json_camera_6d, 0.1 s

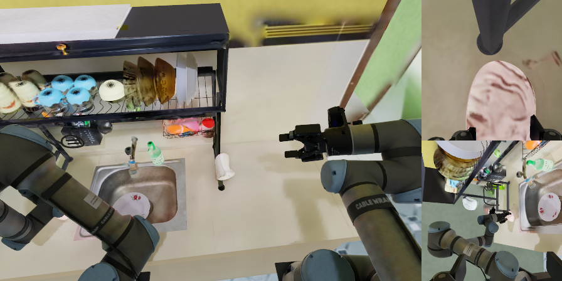R 206 18 647, -90 11 42, 41 56 72, 87. L -756 345 1117, -18 54 82, 61 -59 53, 55. Camera 1261, -3 -67 -74
{"right": {"position": [0.206, 0.018, 0.647], "rotation": [0.157, -0.821, 0.549, 0.410, 0.559, 0.720], "gripper": 0.087}, "left": {"position": [-0.756, 0.345, 1.117], "rotation": [-0.772, -0.594, 0.224, 0.609, -0.594, 0.526], "gripper": 0.055}}

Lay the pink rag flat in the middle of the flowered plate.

{"right": {"position": [0.206, 0.018, 0.647], "rotation": [0.157, -0.822, 0.548, 0.410, 0.559, 0.721], "gripper": 0.088}, "left": {"position": [-0.756, 0.342, 1.114], "rotation": [-0.772, -0.594, 0.224, 0.609, -0.594, 0.525], "gripper": 0.014}}
